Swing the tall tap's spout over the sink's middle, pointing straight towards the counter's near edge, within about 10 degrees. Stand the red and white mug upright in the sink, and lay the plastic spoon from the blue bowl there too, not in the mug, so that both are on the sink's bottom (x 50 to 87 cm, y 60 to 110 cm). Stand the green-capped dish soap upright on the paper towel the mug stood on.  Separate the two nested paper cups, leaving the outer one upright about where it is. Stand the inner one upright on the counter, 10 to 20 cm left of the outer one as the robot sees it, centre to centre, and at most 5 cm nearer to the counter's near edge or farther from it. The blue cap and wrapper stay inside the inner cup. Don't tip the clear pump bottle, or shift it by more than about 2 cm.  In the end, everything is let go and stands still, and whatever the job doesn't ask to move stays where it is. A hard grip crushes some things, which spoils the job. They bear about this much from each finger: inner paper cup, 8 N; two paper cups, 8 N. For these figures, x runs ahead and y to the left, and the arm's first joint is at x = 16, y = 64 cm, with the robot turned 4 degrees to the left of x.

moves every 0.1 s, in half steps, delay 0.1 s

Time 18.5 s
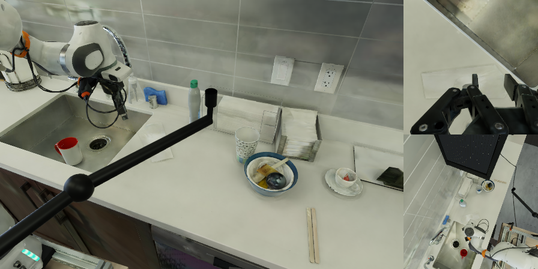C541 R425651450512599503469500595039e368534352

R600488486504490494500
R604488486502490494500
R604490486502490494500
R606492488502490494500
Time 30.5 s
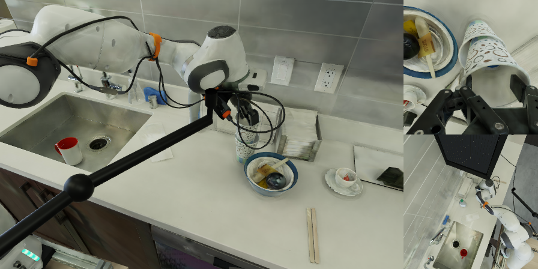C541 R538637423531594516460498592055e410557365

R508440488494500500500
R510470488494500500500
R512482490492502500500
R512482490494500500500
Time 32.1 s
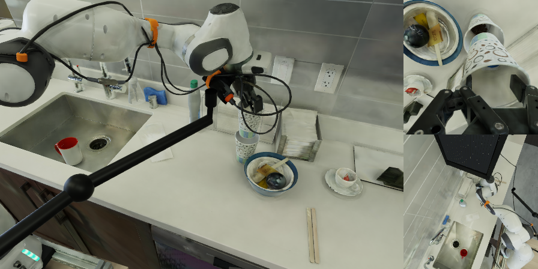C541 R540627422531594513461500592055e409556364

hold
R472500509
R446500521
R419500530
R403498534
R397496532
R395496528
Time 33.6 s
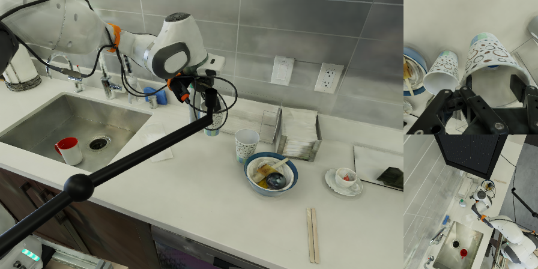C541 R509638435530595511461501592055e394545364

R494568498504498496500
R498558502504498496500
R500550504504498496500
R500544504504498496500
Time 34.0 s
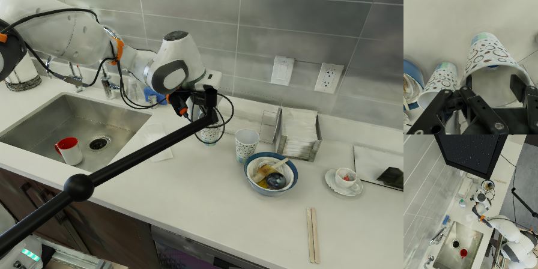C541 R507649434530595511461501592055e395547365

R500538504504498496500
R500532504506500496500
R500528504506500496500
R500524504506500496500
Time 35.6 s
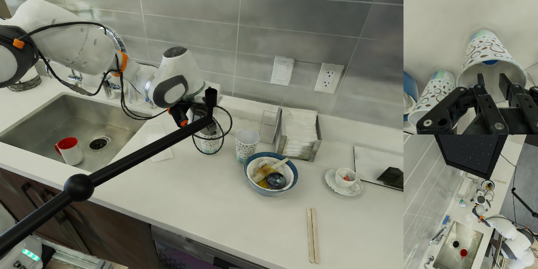C541 R508659435532594512461501592025e398549368

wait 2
R502468500
R502438500
R510410490
R514390478496498500500
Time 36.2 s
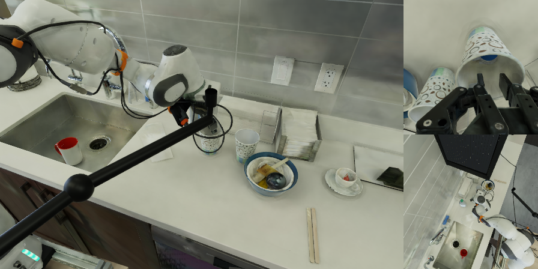C541 R509656436533594513461501592025e398549367

R531412457
R545442439492496500500
R558474427490492500500
R564492425488492498500
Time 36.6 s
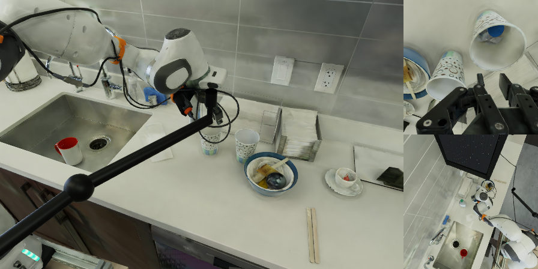C541 R514644431534593513462501592025e396546364

R568500429488490498500
R569500435490490498500
R573502442490490498500
R577502444492492498500
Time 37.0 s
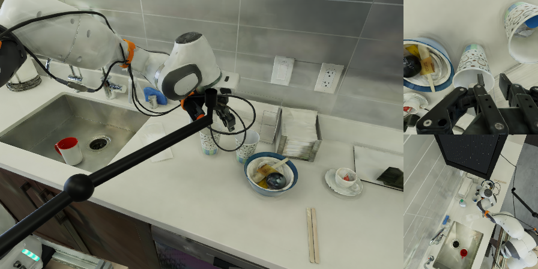C541 R524643420536593511461505592025e400548361

R581506450492494498500
R583508454492494498500
R587512460492496496500
R591516464492496496500
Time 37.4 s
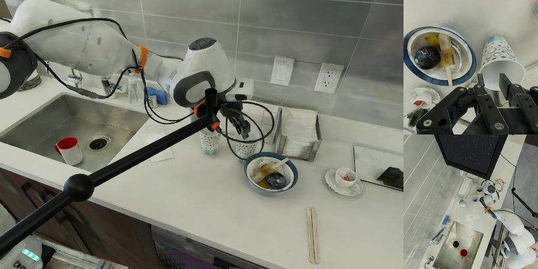C541 R534644411539592508460509591025e405551361

R595520472494498496500
R599522476494500494500
R600526482494500492500
R600528488494502492500
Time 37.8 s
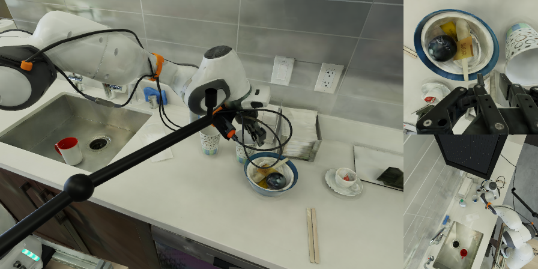C541 R547647405542591505463512592025e412557362

R576520498496500494500
R574518502496500494500
R568514503496502494500
R566512501496502494500
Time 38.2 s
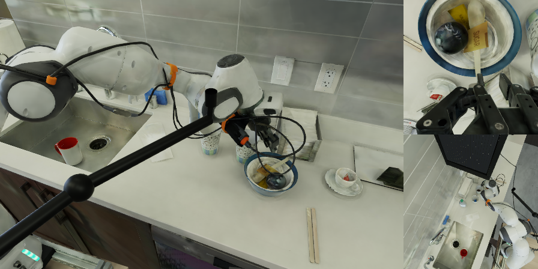C541 R557651403545589503465514593025e418565364

R552510501
R546510503498502498500
R540506503498504498500
R536504503
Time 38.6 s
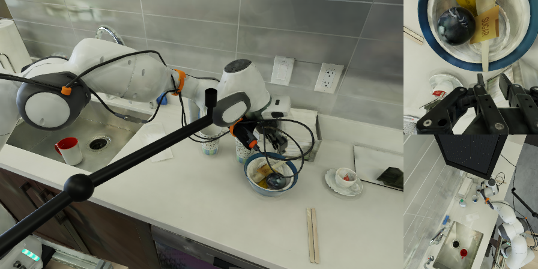C541 R564653402548588503467516593025e423571364

R530504503
R526504503496502500500
R524504501
R524504501496502500500
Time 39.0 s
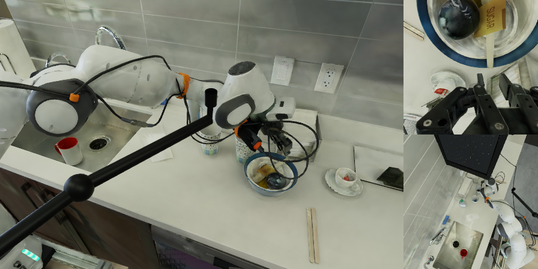C541 R568654402549587502468516593025e425575365

R520504502
R516502502
R510500502
R506498504
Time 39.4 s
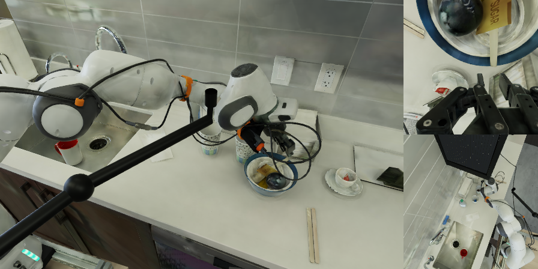C541 R570655402550586501469517594025e426578365

R502496504
R502496504
R500496502
R502498502
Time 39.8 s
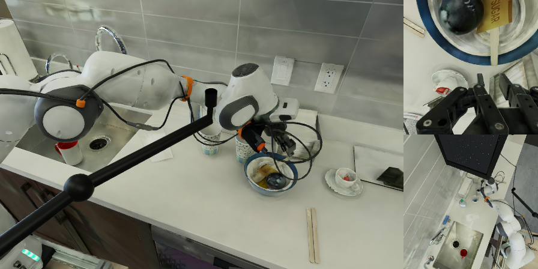C541 R571655402550587501469517594025e427579365

R500500504
R500502504
R498502504
hold
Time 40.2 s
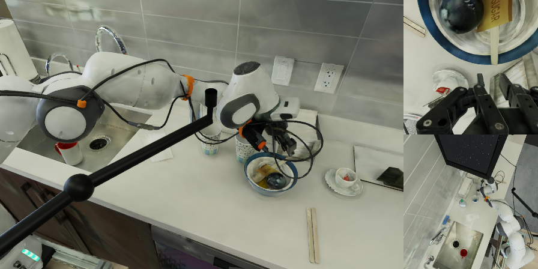C541 R571655402549587500469517594025e427580365

hold
hold
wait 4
R494518498510494498500
R490532498518488498500
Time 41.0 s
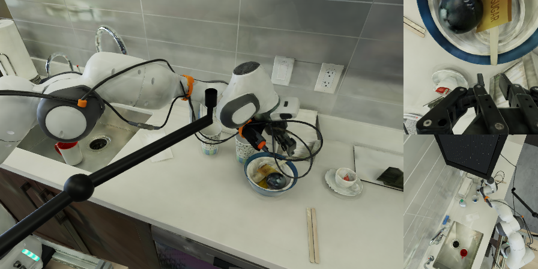C541 R571655402549587500469517594025e427580366

R490536496520486496500
R488536494518486496500
R488526496514488496500
R484518502512490496500
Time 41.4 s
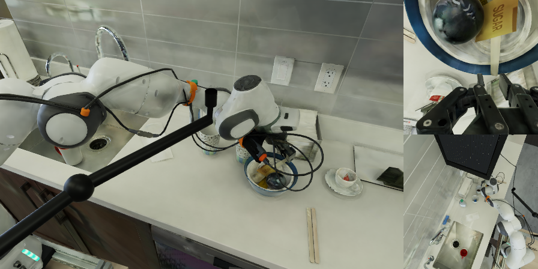C541 R571661401549587509465510593025e428580363

R484512506512490496500
R484506506510492496500
R486506504508494496500
R488506504504496496500
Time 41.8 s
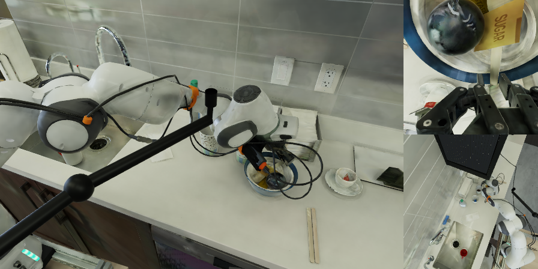C541 R570665401549586514462507592025e429581361

R488506504504496496500
R490504504504496496500
R492502504504496496500
R492498502
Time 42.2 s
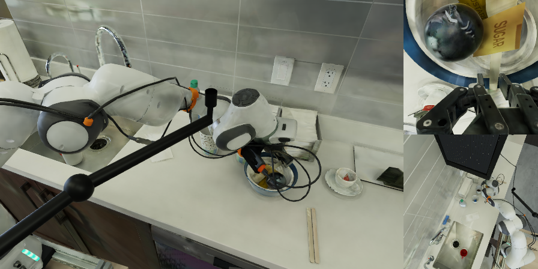C541 R570667401550586515462506592025e429581360

R492498502
R492498502
R492498502
R492498500
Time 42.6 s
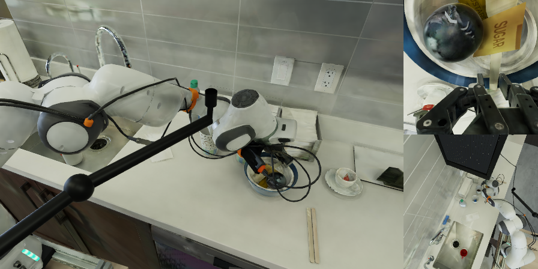C541 R570667402550585516462506592025e429580360

R492498500
R492498500
R494498500
hold
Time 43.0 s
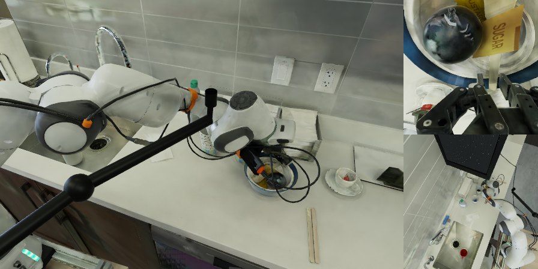C541 R569667402551585517461505592025e429579359

hold
R504498498
R504498500
R504498500
R504498500
R504498500
R504498500
R504498500
R504498500
R504498500
R504500500
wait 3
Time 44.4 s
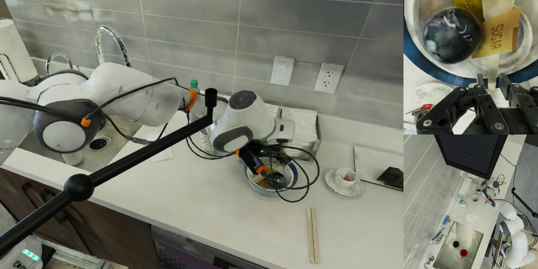C541 R568666402551585517460505592025e429579359

hold
R502502498498500500474
R502502498498500500474
R502502500498500500478
R502504502498500500486
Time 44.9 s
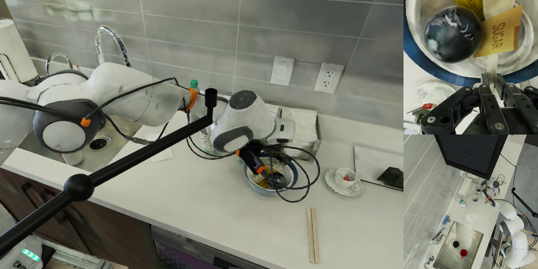C541 R569666401551584517461505592012e429579359

R500504502498500502489
R500504502498500502489
R500504502500500502489
hold
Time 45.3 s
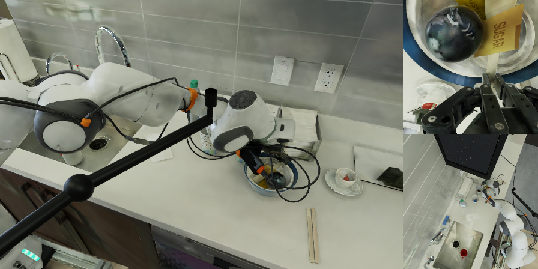C541 R569666401551584517461505592010e429579359

hold
hold
hold
R498494500
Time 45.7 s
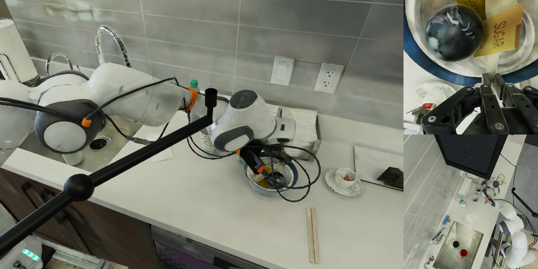C541 R569666402550585517460505592010e429579359

R498486502504502500490
R500478506514506500490
R502474512524512503490
R502468516534516503490
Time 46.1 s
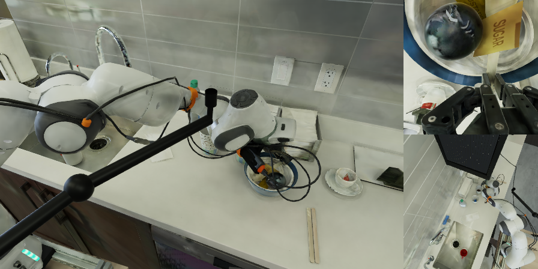C541 R569666402550585518461504592010e429579359

R504464518538516503490
R502468512530512501490
R500472506520508498490
R500476504514506496490
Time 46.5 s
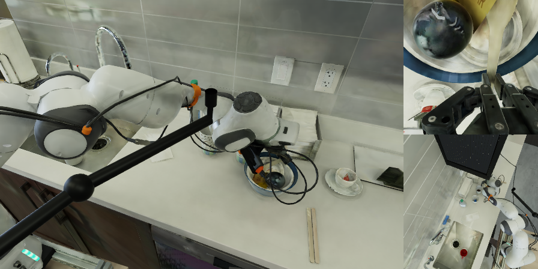C541 R570664404549583526467491594010e430579357

R498478506510504496490
R496480506508504496490
R496480504508504496490
R494484500506502498490
